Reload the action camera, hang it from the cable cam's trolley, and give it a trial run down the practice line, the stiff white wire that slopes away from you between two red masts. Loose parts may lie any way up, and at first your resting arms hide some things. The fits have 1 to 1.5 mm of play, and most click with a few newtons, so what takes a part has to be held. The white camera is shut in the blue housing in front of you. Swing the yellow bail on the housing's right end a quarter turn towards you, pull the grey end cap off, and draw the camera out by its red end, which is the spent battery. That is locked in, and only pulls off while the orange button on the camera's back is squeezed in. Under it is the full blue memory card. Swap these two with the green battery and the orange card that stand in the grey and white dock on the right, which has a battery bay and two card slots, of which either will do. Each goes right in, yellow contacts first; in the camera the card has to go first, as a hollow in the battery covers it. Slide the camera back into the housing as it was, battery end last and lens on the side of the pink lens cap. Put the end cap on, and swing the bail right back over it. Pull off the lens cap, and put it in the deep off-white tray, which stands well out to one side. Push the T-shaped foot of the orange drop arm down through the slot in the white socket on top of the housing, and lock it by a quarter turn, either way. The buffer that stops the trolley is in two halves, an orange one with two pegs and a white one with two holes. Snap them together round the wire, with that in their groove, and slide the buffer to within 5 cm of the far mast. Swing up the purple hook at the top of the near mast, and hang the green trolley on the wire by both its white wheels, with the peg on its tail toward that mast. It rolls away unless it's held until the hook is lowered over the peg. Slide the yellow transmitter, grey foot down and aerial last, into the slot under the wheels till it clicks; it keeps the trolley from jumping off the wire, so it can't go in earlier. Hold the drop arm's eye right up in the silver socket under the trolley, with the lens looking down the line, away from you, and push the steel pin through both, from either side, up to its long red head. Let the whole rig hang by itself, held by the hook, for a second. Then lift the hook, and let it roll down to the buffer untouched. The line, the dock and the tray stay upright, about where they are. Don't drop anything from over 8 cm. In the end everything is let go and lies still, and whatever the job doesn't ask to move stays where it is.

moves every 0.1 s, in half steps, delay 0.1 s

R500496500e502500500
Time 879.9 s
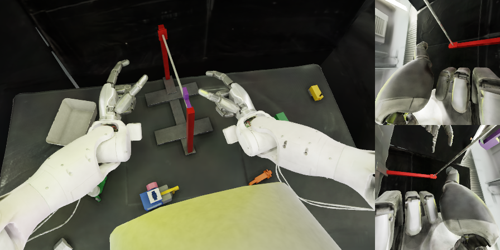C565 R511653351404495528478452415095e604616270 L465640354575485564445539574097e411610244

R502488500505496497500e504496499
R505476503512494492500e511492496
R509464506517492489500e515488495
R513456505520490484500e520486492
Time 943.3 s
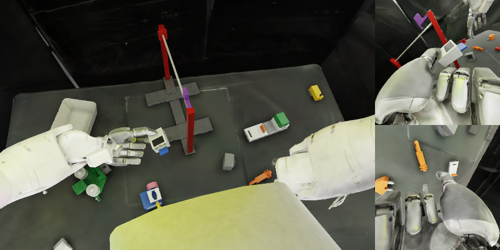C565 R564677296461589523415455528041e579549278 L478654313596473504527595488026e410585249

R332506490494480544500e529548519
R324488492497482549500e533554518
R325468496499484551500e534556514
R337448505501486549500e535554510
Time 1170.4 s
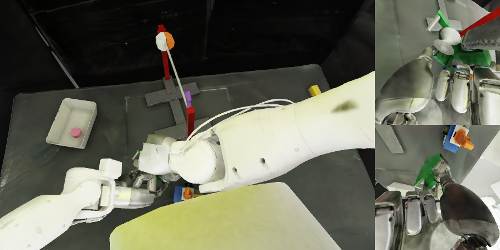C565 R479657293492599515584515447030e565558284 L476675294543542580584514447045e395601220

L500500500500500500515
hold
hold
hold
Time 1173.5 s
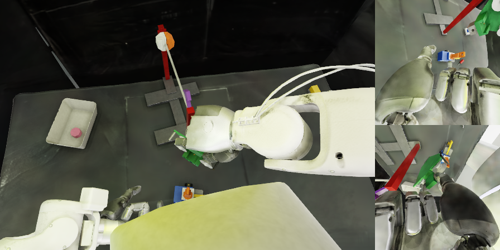C565 R506631297492599515584515447030e598543266 L475659275543542580584514447054e390590200

R499500504498500500490e500502502
R498496510492502498490e502510509
R495490515484504497490e505522515
R491484521476506497490e508532520
R493476521467508499490e511540523
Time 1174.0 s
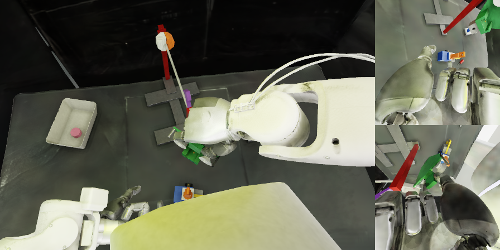C565 R505629300494600507583509445030e599546268 L475659275543542580584514447054e390590200

R496466520459510501490e513546523
R499454516452510506490e515552524
R504442511446510511490e516554520
R510430510441508516490e517554518
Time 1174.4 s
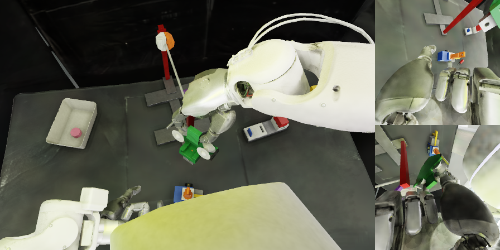C565 R504621304491596475579492439030e601555273 L475659275543542580584514447054e390590200

R516420510440506520490e515554514
R525416509443504524490e516550510
R530418511449502526490e515544505
R532426511458502524490e512536503
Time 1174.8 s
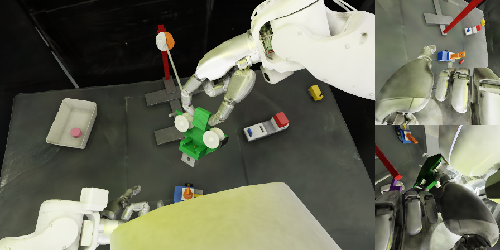C565 R508604305476575439579478443030e605566276 L475659275543542580584514447054e390590200

R528442510469500520490e510526500
R517466506481500512490e506516501
R506486501493500505490e502506500
hold
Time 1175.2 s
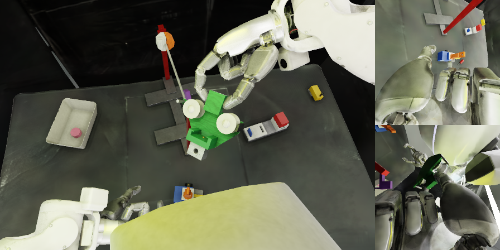C565 R513594307468559426581477447030e606571276 L475659275543542580584514447054e390590200

hold
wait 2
R498500498498500502490e500504500
R495506493493500505490e502512502
R492516488486500509490e501524504
